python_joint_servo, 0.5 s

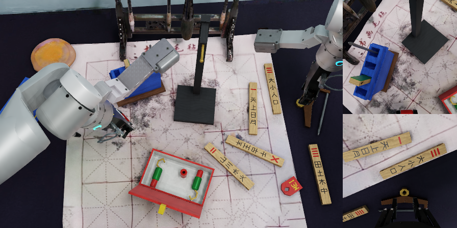R joints 87 28 -112 -50 32 41 62, 540 -267 47, -1 0 -100, 92 -40 -1, 28. L joints -69 41 80 -95 -74 68 8, 486 132 82, 30 -18 -94, -77 -63 -12, 23. Camera 164 52 808, 41 -3 -91, -6 -100 0
right.servo_j([1.526, 0.497, -1.960, -0.880, 0.567, 0.710, 1.083])
right.gripper.move(0.028)
left.servo_j([-1.211, 0.717, 1.389, -1.658, -1.287, 1.185, 0.146])
left.gripper.move(0.023)

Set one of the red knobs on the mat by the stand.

right.gripper.move(0.029)
left.servo_j([-1.106, 0.599, 1.330, -1.572, -1.763, 1.061, 0.694])
left.gripper.move(0.000)
